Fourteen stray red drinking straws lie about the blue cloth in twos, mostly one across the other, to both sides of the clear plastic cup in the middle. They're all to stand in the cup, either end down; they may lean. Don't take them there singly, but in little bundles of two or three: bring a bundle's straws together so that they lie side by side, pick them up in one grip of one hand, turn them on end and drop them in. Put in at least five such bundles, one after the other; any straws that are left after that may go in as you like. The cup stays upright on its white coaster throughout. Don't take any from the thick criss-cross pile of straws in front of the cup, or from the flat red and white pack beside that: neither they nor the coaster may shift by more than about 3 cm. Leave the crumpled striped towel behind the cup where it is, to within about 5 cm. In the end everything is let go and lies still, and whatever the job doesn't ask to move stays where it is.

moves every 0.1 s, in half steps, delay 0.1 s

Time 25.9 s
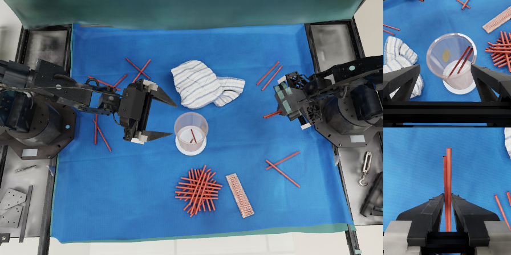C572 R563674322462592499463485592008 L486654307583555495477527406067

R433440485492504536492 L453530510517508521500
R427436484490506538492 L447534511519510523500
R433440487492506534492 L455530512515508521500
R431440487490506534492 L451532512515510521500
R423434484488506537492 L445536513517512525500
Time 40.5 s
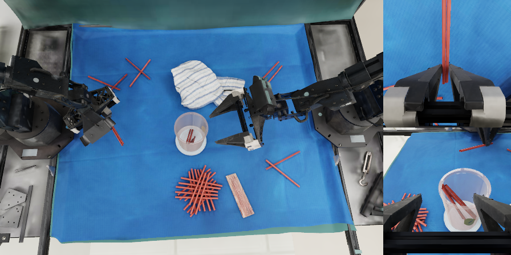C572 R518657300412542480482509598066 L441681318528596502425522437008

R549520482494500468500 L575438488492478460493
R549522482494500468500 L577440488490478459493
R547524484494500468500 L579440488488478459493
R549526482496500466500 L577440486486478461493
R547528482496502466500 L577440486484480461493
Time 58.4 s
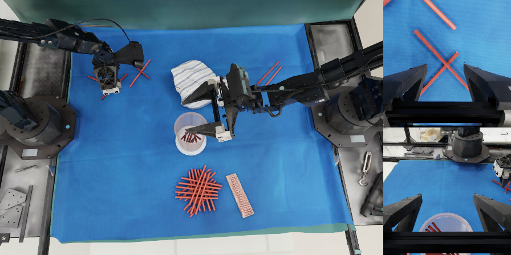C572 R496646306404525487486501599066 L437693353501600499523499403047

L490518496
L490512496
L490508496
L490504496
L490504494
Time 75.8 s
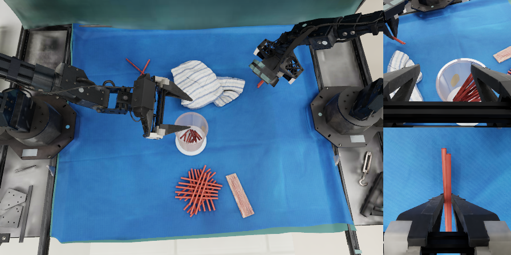C572 R564687359491599506428489569007 L499652313593537500492520402067

R444444463509506530493 L474506533521502521500
R446446463507506530493 L476506533521502519500
R444448461505508530493 L476506535523502519500
R440448459502508532493 L476508535523504521500
R444452461503506530493 L480506533519502519500
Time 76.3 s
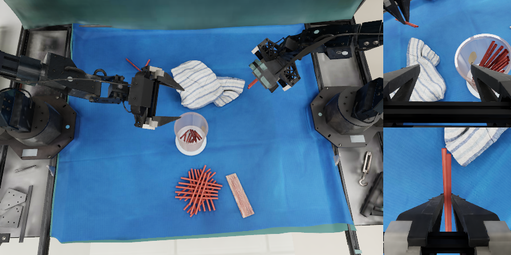C572 R552675350469594512438470573007 L492654321586551506485536408067

R444452459499506530493 L480506535521504521500
R440448459496508534493 L480506537523506521500
R444454465495506530493 L482504533519506519500
R440450461492506532493 L482506535517506521500
R434446459490508536493 L480510537517506523500
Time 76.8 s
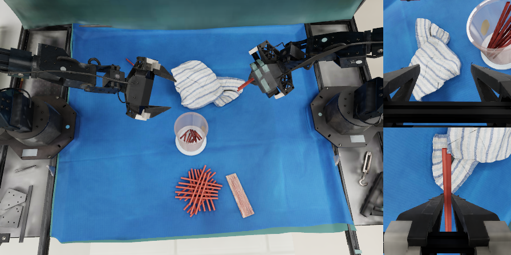C572 R543669343453588511449462577007 L487655327578562511474547416067

R438448463492508532493 L482510533513504521500
R436446461490506534493 L482512533513506523500
R428440458486506537493 L480514537517508525500
R438446465488504531493 L484512531513508521500
R436446461484506531493 L482516535513508523500
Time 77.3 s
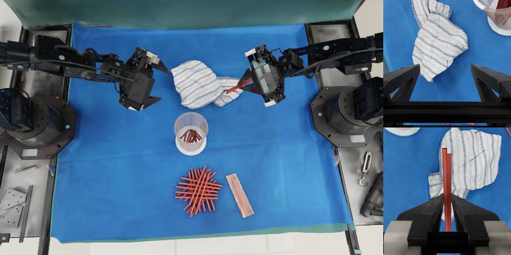C572 R532660334435576508463460584007 L481659336566574515460552425067

R430444457480508533493 L478524539513510527500
R440452461485504529493 L482522531509508522500
R438450461484504531493 L482524533509510524500
R430446457480504533493 L478530535509514530500
R440454461485502527493 L485526529507510524500
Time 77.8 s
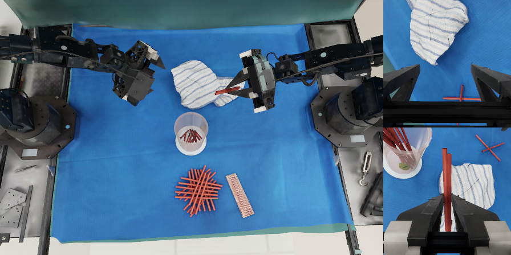C572 R523654327423564503475466590007 L476663343554582517444550434067

R438452457481502529492 L482528533505510524500
R432450453476502531492 L478534537507516530500
R444456461483502527492 L482528531503512524500
R440456459479502527492 L482532531501512524500
R432454451472504531493 L478538533501518530500
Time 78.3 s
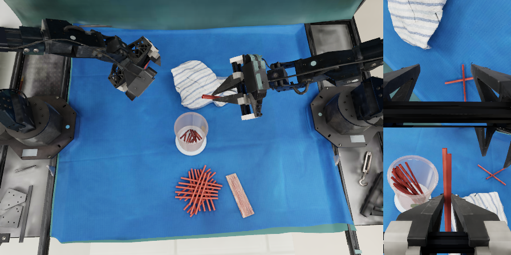C572 R513650320414551496481476595007 L471668349540590517429542443067

R444460459479502525492 L483532527499514524500
R440462457477500527492 L483534529497514524500
R432464451471502529492 L478542533497520528500
R446466459481500525492 L485534523497514522500
R454476462483498521492 L483538525495514522500
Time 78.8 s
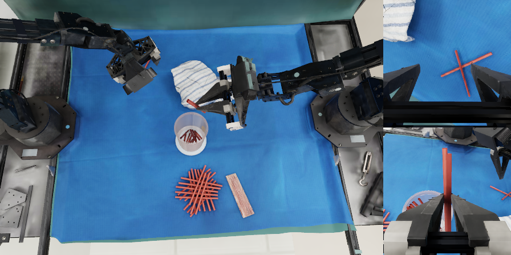C572 R502647311407536491486491599007 L466676356525596513416528454067

R456484468481498521492 L481544527493522526500
R461492470483498519492 L474554533491526530500
R471494475489498515492 L476552531489524527500
R479492481493498512492 L485542519489518521500
R487498485496498510492 L492532510491514516500
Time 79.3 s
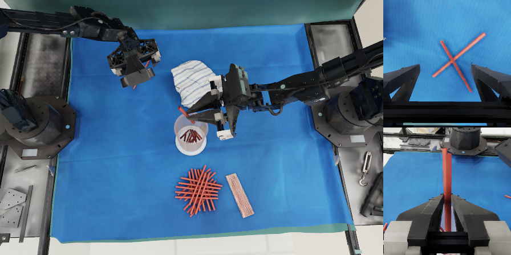C572 R497650308405529488487499599007 L461685362509599505405510470067

R492500490498498510492 L498524506491512512500
R496506492498498508492 L498522504494510510500
R500508492 L498518504494508508500
R500506492 L498516500494508508500
R498506494 L498516500494506508500
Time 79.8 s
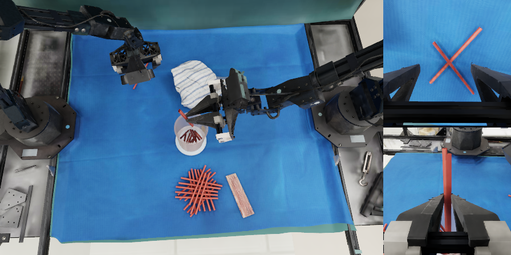C572 R498653307404526487487500599007 L461689364504600502403504477067

R498504494 L498516500496506506500
R498504494 L498516502496506506500
R498500496 L498512502496504506500
R496494494 L500508500496502504500
R496492496 L500504498
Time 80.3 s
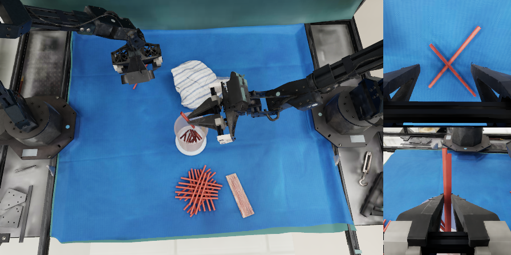C572 R498656307404526487486500599007 L460691364501600500402501480067

R494490496 L500504498
R494490496 L500504498
R494488496 L500504498
R494490496 L500504498
R494490496
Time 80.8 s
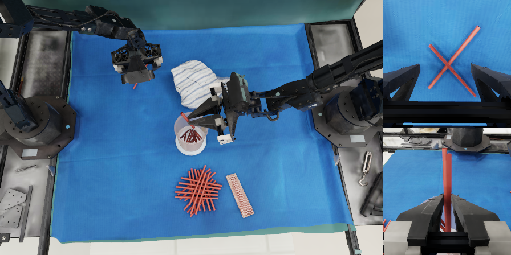C572 R498656307404526487486500599007 L460691364500600499402500480067

R496490496
R496490496
R496492498
R496494496
R496494496
R498498498
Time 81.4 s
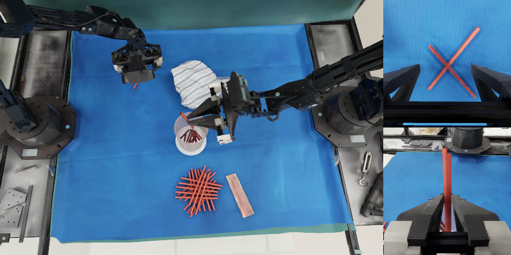C572 R498655307404525486486500599007 L460692364500600499402500480067

hold
hold
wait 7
R500498500500500500540 L498504508500498500479
R500500500500500498540 L493508514500498500479
R500500500500500498540 L493510516502496500488
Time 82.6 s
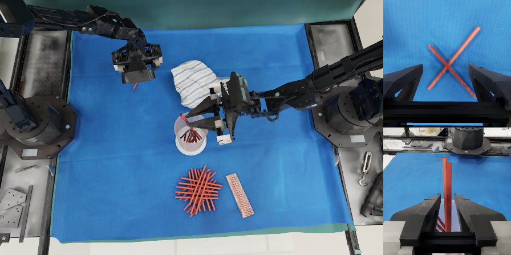C572 R498655307404525486486500599036 L460692365500600499402500480048

R500498500500500500530 L495506514
R500498500500500500517 L498510506
R500498500500500500507 L498514502
L498518500
L498516498
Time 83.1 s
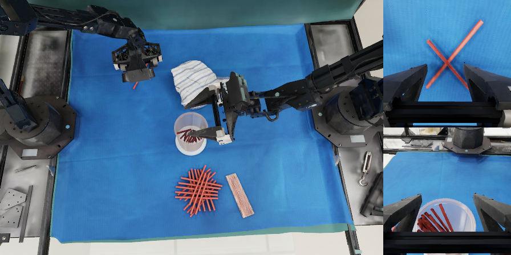C572 R498655307404525486486500599066 L460694367501600500402500479047

L496510498
L496506496
L494504496
R500496500 L494504498
L494504496
L494506498
L494504496
hold
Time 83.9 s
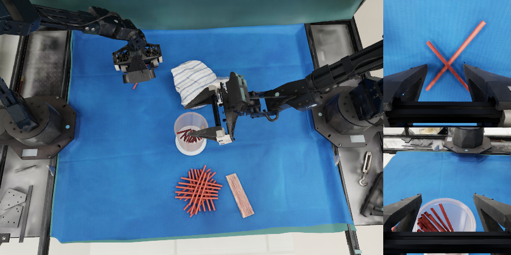C572 R498655307404525486486500599066 L460695366500600500402500479047

L498500498498500500486
L498500498498500500486
L498500500500500500460
L500500502500500500466
L500500500500500500480
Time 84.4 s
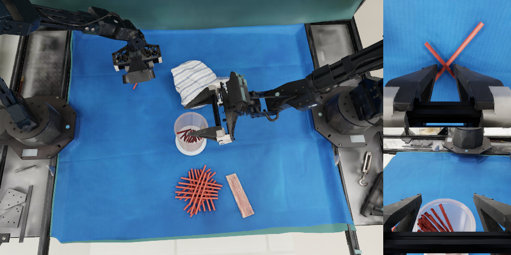C572 R498655307404525486486500599066 L459696366500600499402500478004

hold
hold
hold
hold
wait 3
L500500500500500500514
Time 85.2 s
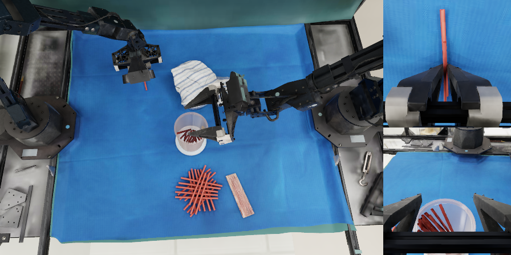C572 R498655307404525486486500599066 L459696366500600499402500478004

L500500500500500500511
L502498500500500500508
hold
hold
hold
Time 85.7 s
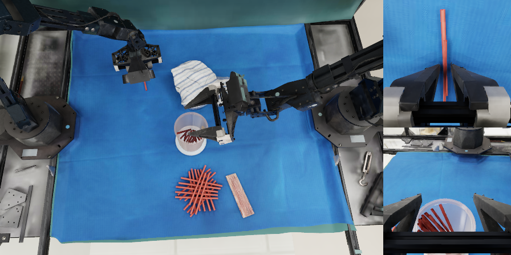C572 R498655307404525486486500599066 L459696366500600499402500478014

L502482500500500500517
L502466502500500500517
L504470502502500498540
L508476506502500496539
L508486504502500496526
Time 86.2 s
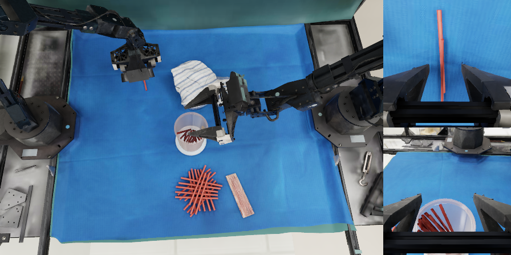C572 R498655307404525486486500599066 L458693366498600498402498478060

L508486506502500496508
L508488504
L508486506
L508490504
L504494502
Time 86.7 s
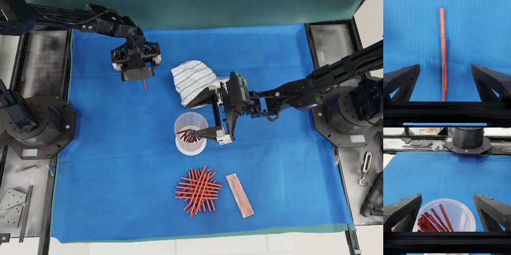C572 R498655307404525486486500599066 L459692366500600499402499478067

hold
hold
hold
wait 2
L500506498500500500479
L502512498500500500479
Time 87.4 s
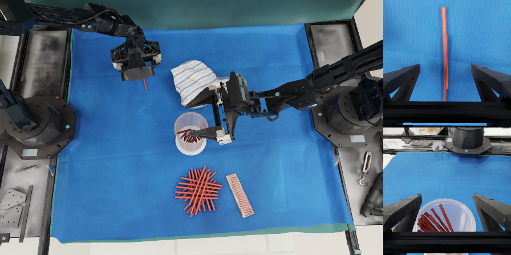C572 R498655307404525486486500599066 L459692366500600499402500478059

L502518498500500500488
L498524494
L494530492
L494526492
L492522490
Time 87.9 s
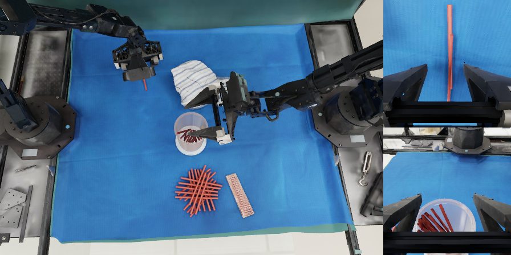C572 R498655307404525486486500599066 L461693367502600501402502478047

L491518488496498506500
L491516488498498506500
L490516490496498506500
L494512492
L496506494
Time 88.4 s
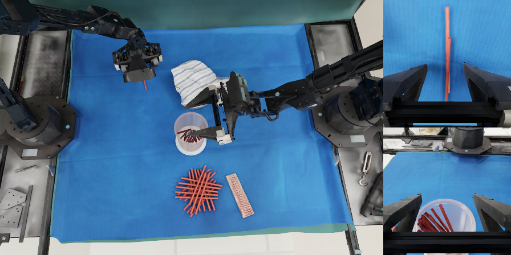C572 R498655307404525486486500599066 L460695367500600499403500477047

L498504494
hold
L502500498500500500473
L502500498500502500473
L502500500500502500465
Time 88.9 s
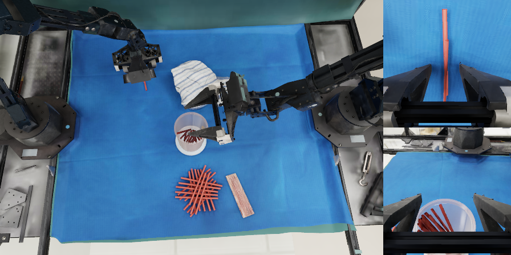C572 R498655307404525486486500599066 L459695366500600499403500477023

L500500500500500500478
L500500500500500500491
hold
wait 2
L504490500
L504482502
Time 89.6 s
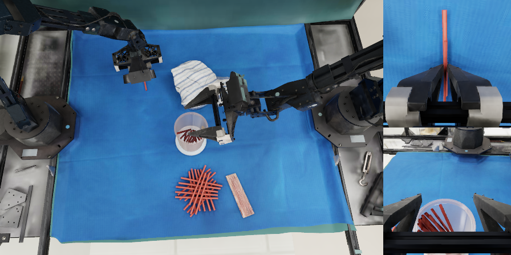C572 R498655307404525486486500599066 L459696366499600499403499477004

L514482505
L524482509
L524486509
L516498507
L508506504
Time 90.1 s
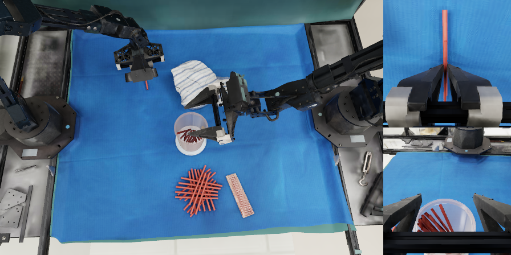C572 R498655307404525486486500599066 L461694366499600498403498478004

L508506504
L506504504
L508500504502500498539
L506500506502500498539
L506498504502500498529
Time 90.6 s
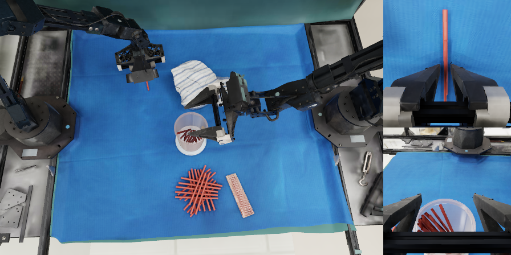C572 R498655307404525486486500599066 L462695366499600499403499478036

L504498504502500498510
L504498504
L502498502
L502498502
hold
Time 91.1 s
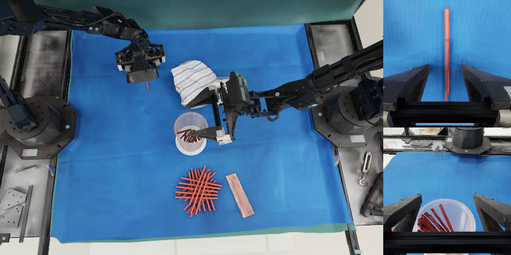C572 R498655307404525486486500599066 L462695367500600499403500478041

L502506500
L502510502
L500514502
L500510500
L498508498
L498504498
L496504500
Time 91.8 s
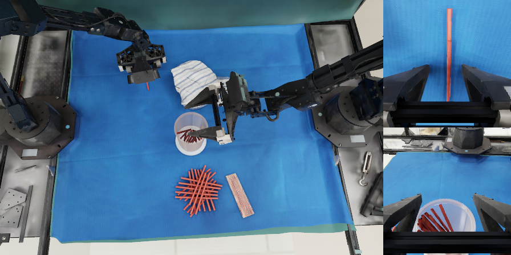C572 R498655307404525486486500599066 L462696367500600500403500478041

L496504498
L496504498
L496504498
L496504498
L498504498498500502460
L498504498498500502460
L498498500498498502473
L498496500500498500492
hold
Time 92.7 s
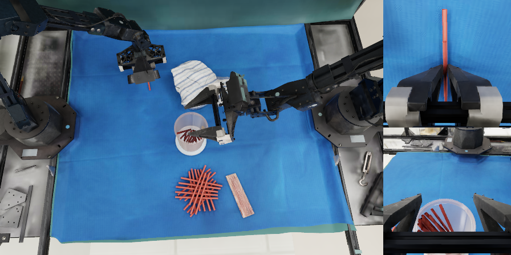C572 R498655307404525486486500599066 L462696367500600499403500478004

hold
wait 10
L500498502500500500514
L502498500500500500512
L502498500500502500508
hold
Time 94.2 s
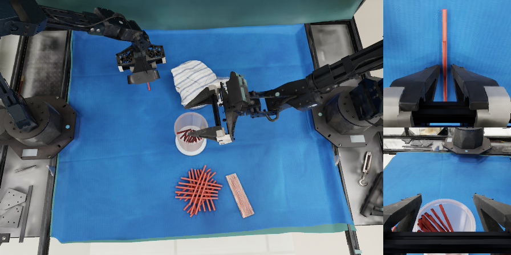C572 R498655307404525486486500599066 L462696366499600499403499477014

hold
hold
L502478502500500500516
L502456502500500500516
L504460504500500498540
L506478504502500498540
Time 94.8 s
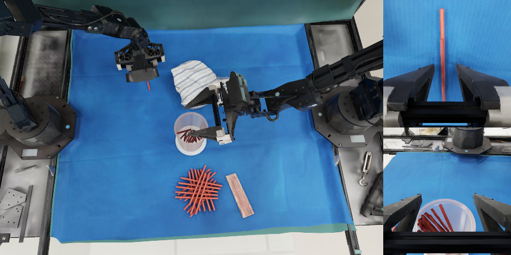C572 R498655307404525486486500599066 L461692366499600498403498477041

L506492504502500498526
L506494504502500498508
L504496504
L506498504
L504498504
L504498502
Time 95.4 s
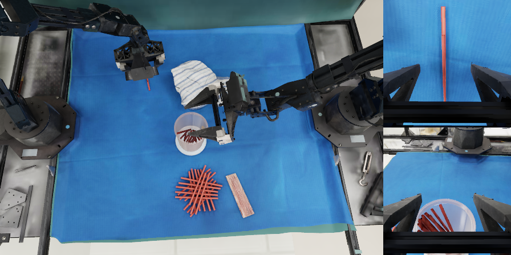C572 R498655307404525486486500599066 L462691366499600499403499478067

hold
hold
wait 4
L500506506498500500479
L502512508498500500479
L500516510498500500488
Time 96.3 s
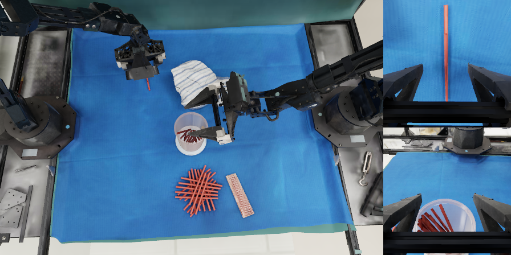C572 R498655307404525486486500599066 L463691367500600500403500478048

L494524506
L496524502
L494526500
L494524498
L492518496
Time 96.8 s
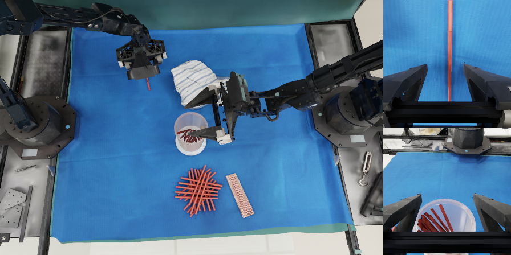C572 R498655307404525486486500599066 L463693368501600500403501478047

L492514496
L490514496
L490514496
L490514496
L492510498
L492506496
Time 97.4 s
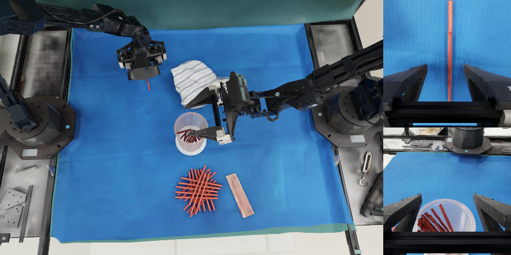C572 R498655307404525486486500599066 L463695368501600499403500478047

L494504498
L496502498500500502473
L498502500500500500473
L498502498500500500465
L500500500500500500478
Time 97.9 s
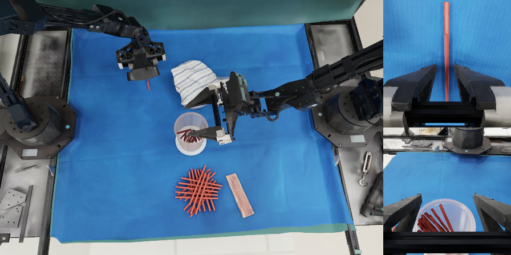C572 R498655307404525486486500599066 L462695368500600499403500478009

L502500500500500500491
hold
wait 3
L502490502
L506482500
L514482505
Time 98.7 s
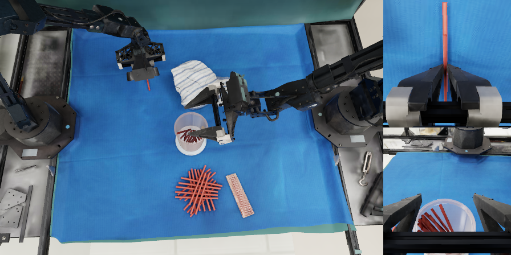C572 R498655307404525486486500599066 L461695367499600498403498478003

L526484509
L522488507
L514500503
L510506498
L510506498
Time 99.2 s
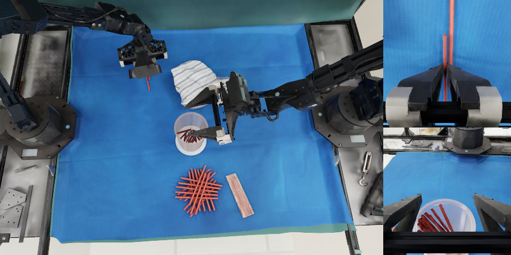C572 R498655307404525486486500599066 L463694369499600498403499477003

L510504498
L510500498502502498540
L508498498502502498540
L508498498502502498529
L508496498502502498510
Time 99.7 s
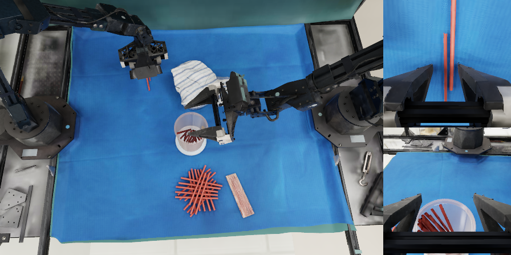C572 R498655307404525486486500599066 L464695369499600498403499477040

L508496496
L506498496
L504498498
hold
L502504500
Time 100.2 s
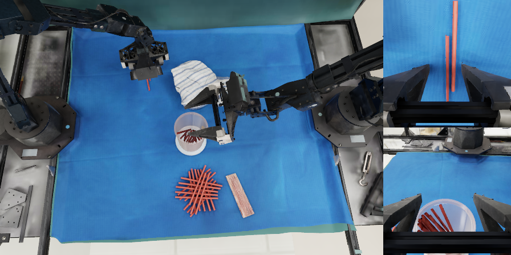C572 R498655307404525486486500599066 L465695369500600499402500478041

L502508502
L502512500
L500512500
L498506498
L498504498
L498504498
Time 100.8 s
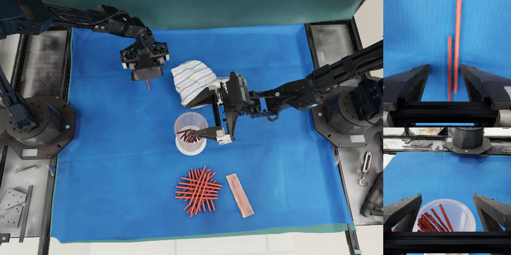C572 R498655307404525486486500599066 L465696369500600499402500478041

L496504498
L498504498
L498504498
hold
L498500498500500500460
L498500498500500500460
L498502498500500500473
L498502498498500500492
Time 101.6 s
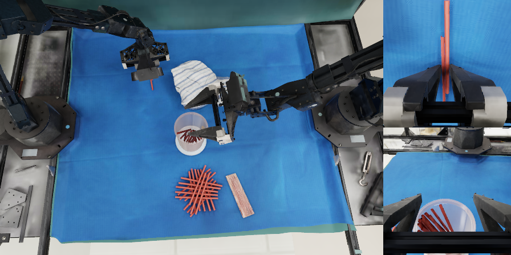C572 R498655307404525486486500599066 L465696369500600499402500478008

L498502500498498500493
L498502500500498502493
L496502500
hold
hold
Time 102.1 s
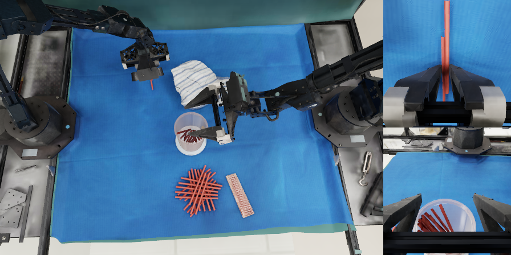C572 R498655307404525486486500599066 L465696369500600499403500478008

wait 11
R512496503 L504478492502496496493
R526490503 L509456484504492492493
R536490506 L519434473509482482493
R540490506 L530424467513474473493
R540494504 L534424462514472467493
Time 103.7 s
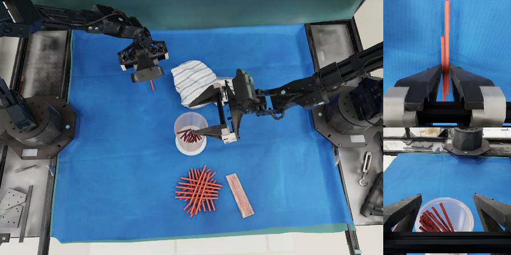C572 R502652307404524486486500599066 L466689365506600503406507467008

R540492504 L536426458512472465493
R542494504 L538426458510472464493
R542494506 L538428456508472464493
R540494504 L538430454504474462493
R540496504 L538434454502474460493
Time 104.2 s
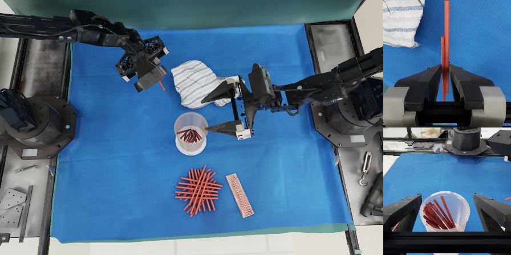C572 R510649308404524486486501599066 L473675355528595513420531448008

R540496504 L538434454498476460493
R540496504 L540436452496476460493
R540496504 L540436452492478460493
R540498504 L542438450490480457493
R538498504 L542440452486480457493
